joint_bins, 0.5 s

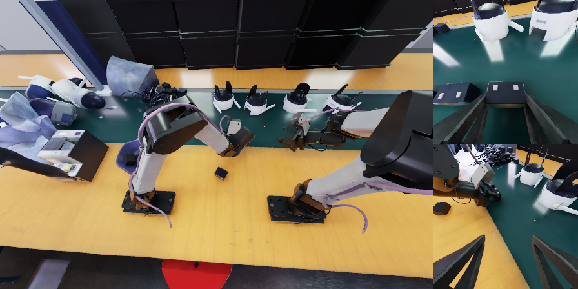R joints -28 88 42 -39 -59 -84, 279 -267 115, 45 73 -51, 85 -52 0, 72. L joints -58 126 62 14 -48 -35, 348 -41 25, 86 3 -51, -3 -99 -10, 52. Camera -93 -5 594, 54 5 -84, 5 -100 -3

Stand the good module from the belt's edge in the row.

128 128 128 128 128 128 207 128 130 127 133 127 129 117
